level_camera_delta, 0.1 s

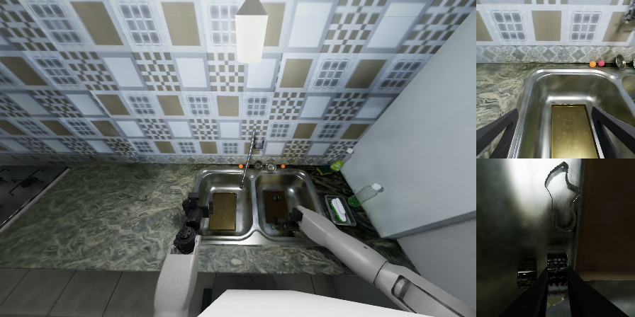R 330 933 258, 0 100 -1, 6 1 100, 22. L -174 612 300, 2 35 94, 100 0 -2, 89. Base. Camera 805, 0 74 67, 100 0 0

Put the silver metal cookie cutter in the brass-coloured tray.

R500500500500500500490 B500500500
